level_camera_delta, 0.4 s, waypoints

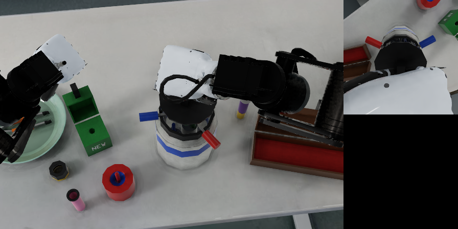R 30 678 399, 3 99 10, -92 -1 39, 13, tips -26 121 183, -32 161 205, -38 125 157, -59 130 148, -79 136 140. L -228 748 467, -30 95 7, 50 10 86, 44, tips 9 110 196, 11 186 203, 23 127 151, 45 133 145, 66 138 140. Camera 888, 0 88 47, 100 0 0

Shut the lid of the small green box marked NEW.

R499509500501499501487i500500500 L502510497500501500506t500500500i500500500
